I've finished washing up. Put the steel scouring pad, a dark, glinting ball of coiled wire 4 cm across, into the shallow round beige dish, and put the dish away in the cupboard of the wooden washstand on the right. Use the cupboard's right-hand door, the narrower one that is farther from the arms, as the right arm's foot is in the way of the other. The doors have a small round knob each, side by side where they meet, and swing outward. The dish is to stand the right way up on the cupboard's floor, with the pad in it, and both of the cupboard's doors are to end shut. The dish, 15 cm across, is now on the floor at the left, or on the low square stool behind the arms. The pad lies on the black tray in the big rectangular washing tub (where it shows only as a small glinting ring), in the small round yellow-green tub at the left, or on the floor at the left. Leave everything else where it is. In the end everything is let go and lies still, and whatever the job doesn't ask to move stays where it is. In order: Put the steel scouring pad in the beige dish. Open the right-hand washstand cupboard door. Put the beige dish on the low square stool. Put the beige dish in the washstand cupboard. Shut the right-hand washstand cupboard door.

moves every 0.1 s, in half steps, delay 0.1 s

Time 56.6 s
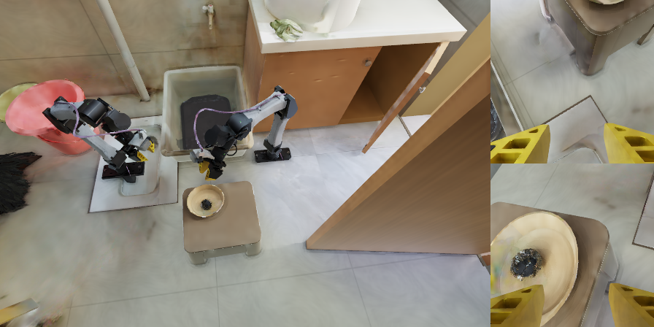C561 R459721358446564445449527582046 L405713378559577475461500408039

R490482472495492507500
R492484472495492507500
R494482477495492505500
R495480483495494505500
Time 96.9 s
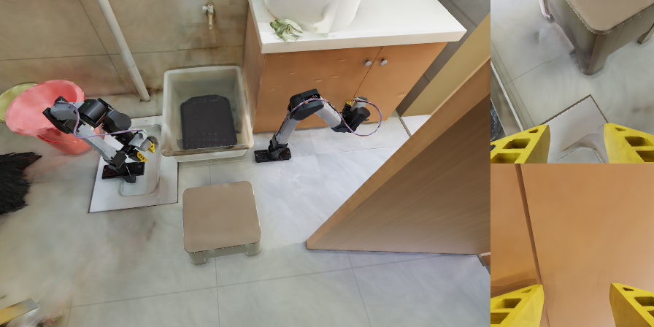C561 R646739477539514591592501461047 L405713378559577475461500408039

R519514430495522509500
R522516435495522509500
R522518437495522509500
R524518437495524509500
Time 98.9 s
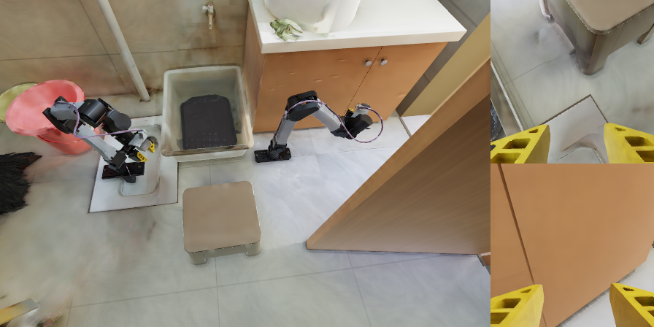C561 R647739464546518587588502453047 L405713378559577475461500408039

hold
hold
hold
hold
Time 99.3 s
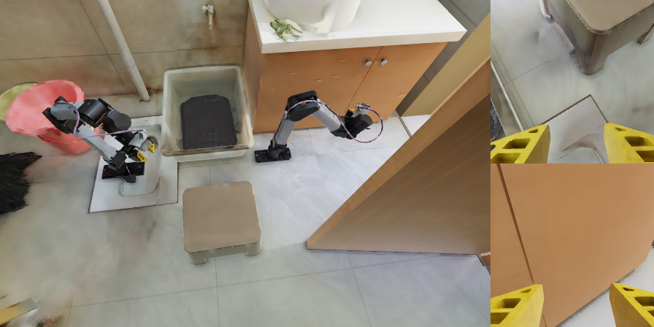C561 R647739464546518587588503453047 L405713378559577475461500408039

hold
hold
hold
hold
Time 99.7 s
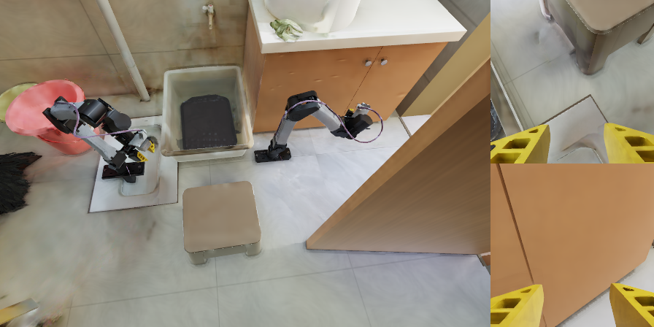C561 R647739464546518587588503453047 L405713378559577475461500408039

hold
hold
hold
hold
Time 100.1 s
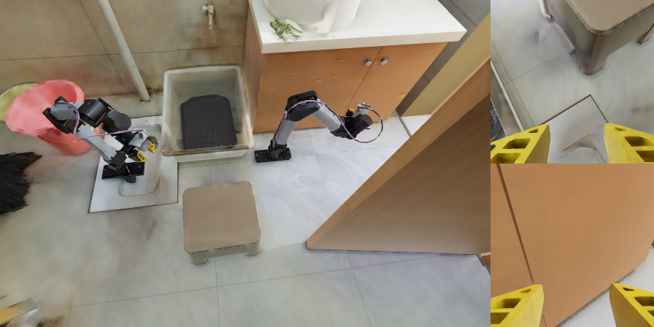C561 R647739464546518587588503453047 L405713378559577475461500408039

done
